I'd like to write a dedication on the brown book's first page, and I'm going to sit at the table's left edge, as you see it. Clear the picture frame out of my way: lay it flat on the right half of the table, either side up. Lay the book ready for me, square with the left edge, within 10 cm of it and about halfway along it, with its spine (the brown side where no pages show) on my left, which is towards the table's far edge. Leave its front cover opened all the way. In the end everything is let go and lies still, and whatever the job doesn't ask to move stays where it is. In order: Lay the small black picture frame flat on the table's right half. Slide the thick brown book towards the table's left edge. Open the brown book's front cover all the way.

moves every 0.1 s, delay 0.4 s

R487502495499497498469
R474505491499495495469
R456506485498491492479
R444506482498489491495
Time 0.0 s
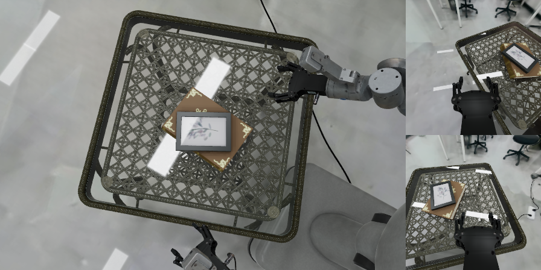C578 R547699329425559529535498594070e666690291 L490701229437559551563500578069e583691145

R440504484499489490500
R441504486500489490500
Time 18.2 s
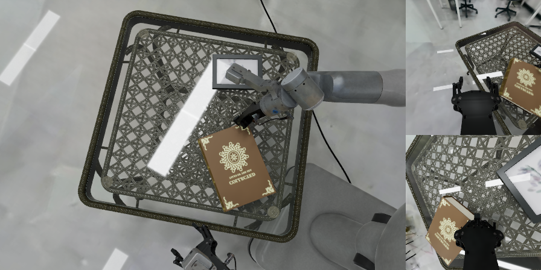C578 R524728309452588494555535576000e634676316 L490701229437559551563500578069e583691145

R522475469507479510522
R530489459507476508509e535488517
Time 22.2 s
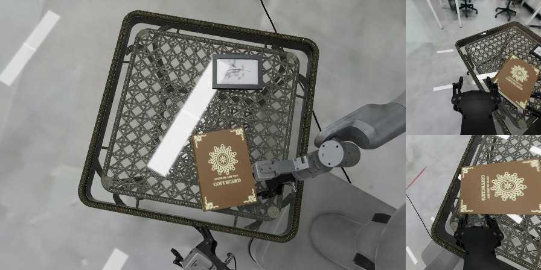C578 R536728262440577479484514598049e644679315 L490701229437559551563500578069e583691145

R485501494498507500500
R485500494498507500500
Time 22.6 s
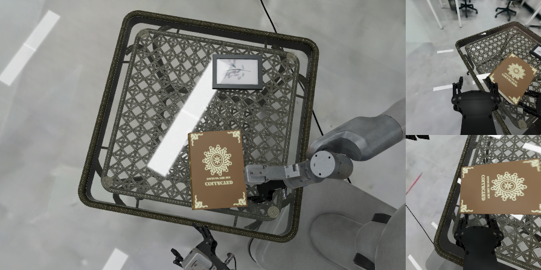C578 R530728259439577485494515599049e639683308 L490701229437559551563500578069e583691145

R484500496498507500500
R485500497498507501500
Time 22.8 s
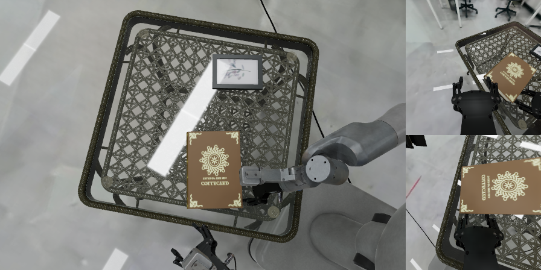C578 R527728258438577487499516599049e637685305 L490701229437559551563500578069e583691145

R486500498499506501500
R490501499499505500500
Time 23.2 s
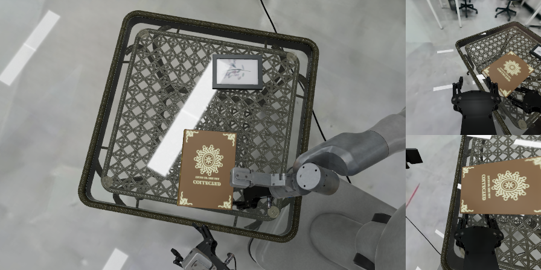C578 R521728256436577491509518598049e632687299 L490701229437559551563500578069e583691145

R492500501499504501500
R493500501500503500500
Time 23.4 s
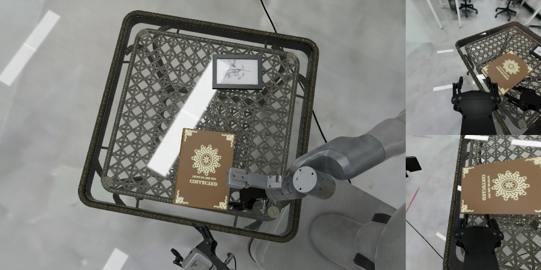C578 R519728256436577493512519597049e631688296 L490701229437559551563500578069e583691145

R499500500
R504499501
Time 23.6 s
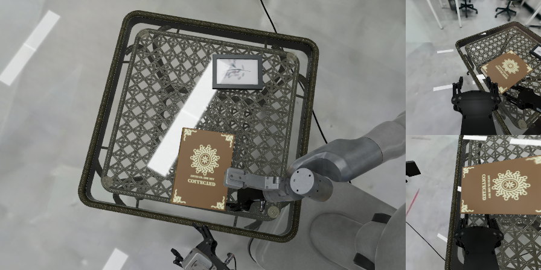C578 R517728255435576494514520597049e630688295 L490701229437559551563500578069e583691145

R504500501
R502501502
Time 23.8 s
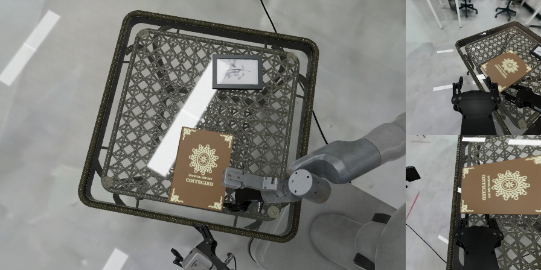C578 R516728255435576495516520597049e629688294 L490701229437559551563500578069e583691145

R501501501
hold
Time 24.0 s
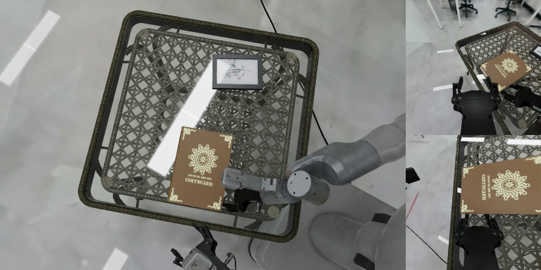C578 R516728255435576495516520597049e629688294 L490701229437559551563500578069e583691145

hold
hold
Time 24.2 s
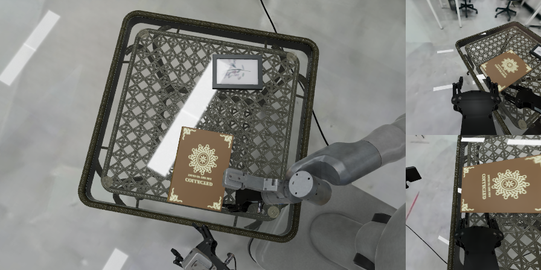C578 R516728255435576495516520597049e630688294 L490701229437559551563500578069e583691145

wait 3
R505496500 L503505503501505501460
R510493499 L506509506502510501460
R510482498 L512519506502516501460
R508473498 L515523508503521502461
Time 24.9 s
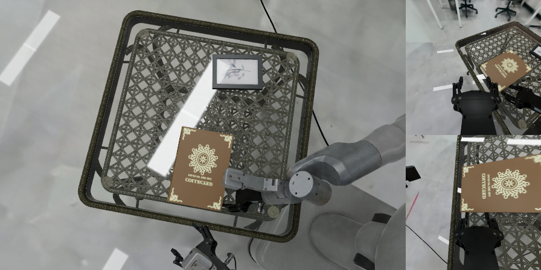C578 R517728255435576495517520597049e630688294 L490701229437559551563500578069e583691144

R509470501500499502500 L516528507502522503472e484472463
R512473501501497502500 L514527506502522503488
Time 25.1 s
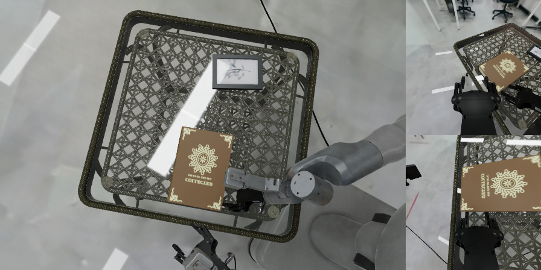C578 R518726255435576496517520597049e631689294 L491702231440557557568499573039e582688140

R519483507503496501500 L514526506502521502500
R522488510502497501500 L510523506503519502500
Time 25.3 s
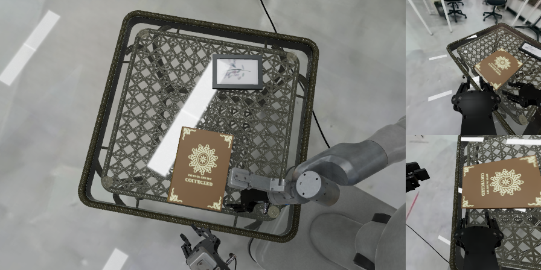C578 R520721256436576496517519597049e632689293 L494705234449553568579498561011e580684133

R521495510502498500500 L507518505502515502500
R517497508502498500500 L504514503501511502500
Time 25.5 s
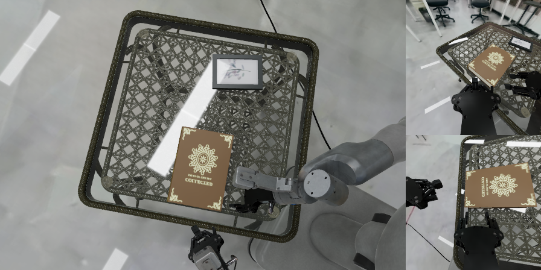C578 R523716256434575496515519597049e633689294 L498710236460550577588498548000e577679127

R512498504 L502508503501507501500
R507499503 L500505501501504501500
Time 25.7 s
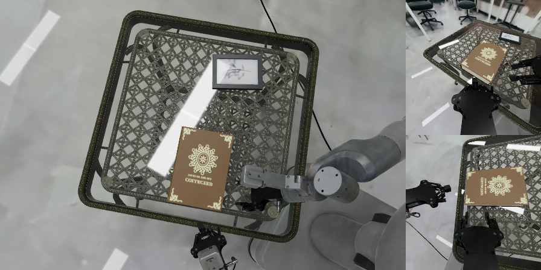C578 R527713258434575495513517598049e636689296 L500714238471547583594498534000e574677125

R503500501e502497507 L500502501
Re500497506
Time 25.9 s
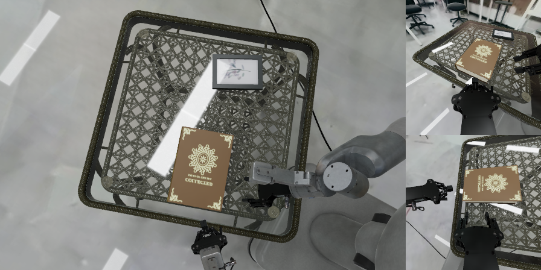C578 R531712259434575496511516598049e640689299 L502718239478546586597499525000e571676125

hold
hold
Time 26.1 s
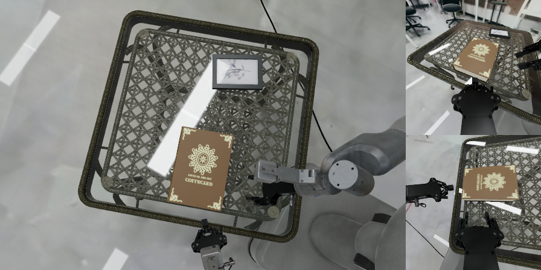C578 R532712260434575496511516598049e641688299 L502718239480545587597500523000e570676126

hold
L500510502
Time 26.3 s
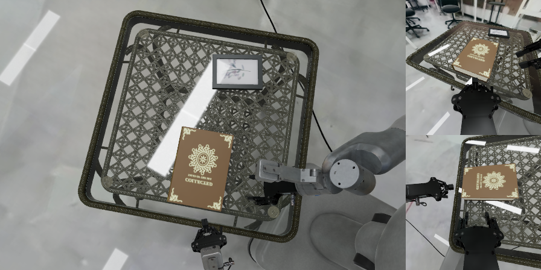C578 R532712260434575496511516598049e641688300 L502719239480545587597500523000e570676126

L501521503
L503523506
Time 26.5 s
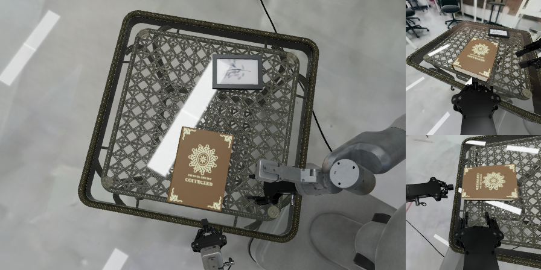C578 R532712260434575495511516598049e641688300 L502719239480545587597500523000e570676126

L502519508
L501511511
L501506513
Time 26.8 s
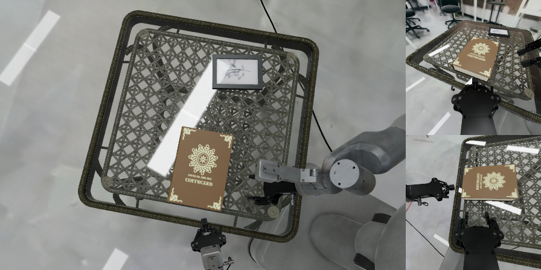C578 R532712260434575495511516598049e641688301 L502723240480545587597501522000e570677127

L502501513
L502500511
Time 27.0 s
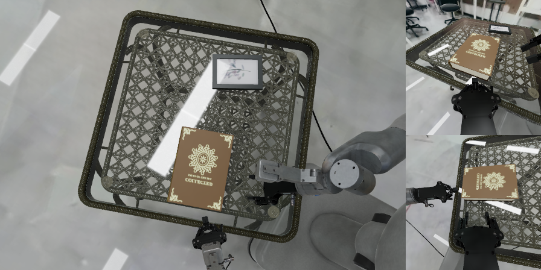C578 R532712260434575495511516598049e641688301 L503727241480545587598500522000e571679129

L501494506
L500488503
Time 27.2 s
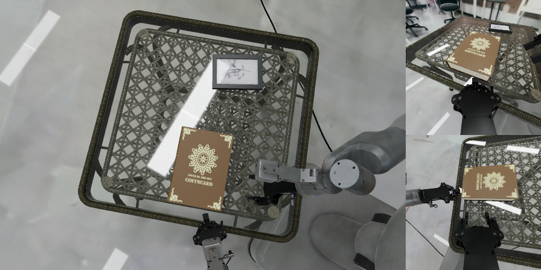C578 R532712260434575495511516598049e641688301 L503728244480545587598500522000e570680131

L500483501501501500500
L501482500
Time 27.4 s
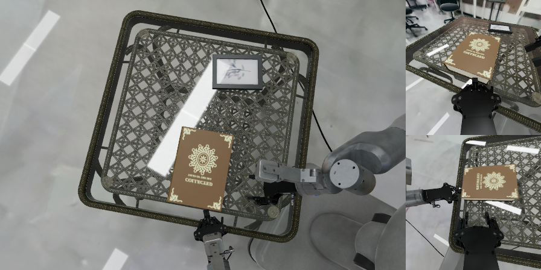C578 R532712260434575495511516598049e641688301 L503729246480545587597500522000e570681132

L501482502500502500500
L501481505
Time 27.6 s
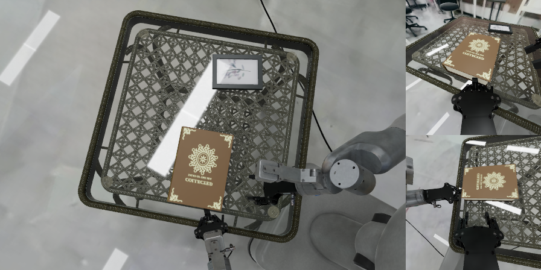C578 R532712260434575495511516598049e641688301 L503727246480545587597500522000e570681132

L498476507501502501500
L495472507
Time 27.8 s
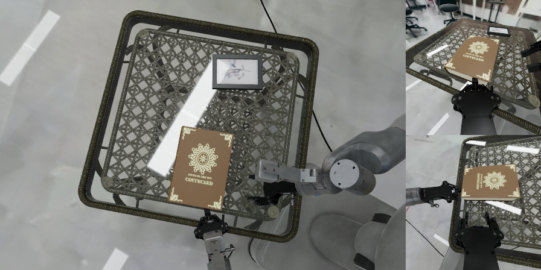C578 R532712260434575495511516598049e641688301 L503723246481545587598500522000e569680131

L489468506502501501500
L485465505502502500500
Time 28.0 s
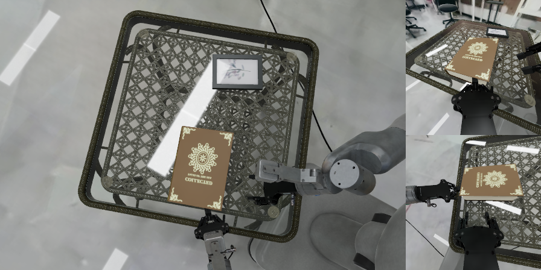C578 R532712260434575495511516598049e641688301 L504720247482546587598499520000e568679131

L479466504
L473467505
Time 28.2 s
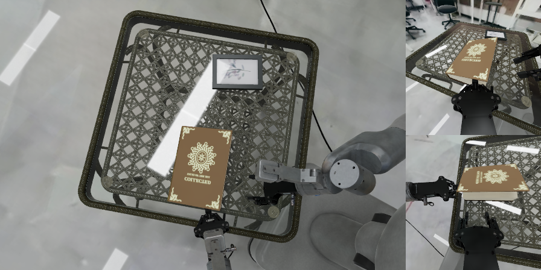C578 R532712260434575495511516598049e641688301 L503715248483545588598500519000e567679131

L469472506
L467475506
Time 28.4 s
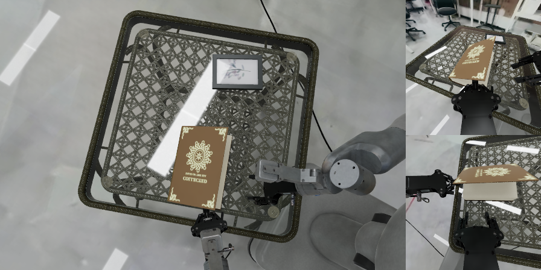C578 R532712260434575495511516598049e641688301 L500708250485544589598499517000e563678132

L465481507
L464485507
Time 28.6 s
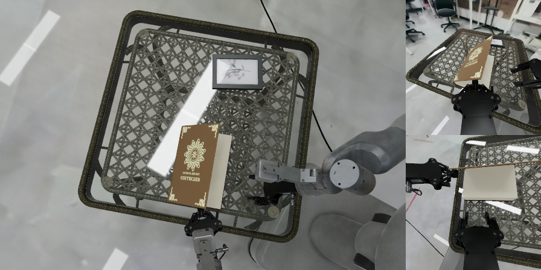C578 R532712260434575495511516598049e641688301 L496703250485544589599499517000e560677134

L477491505
L476495505501498501500
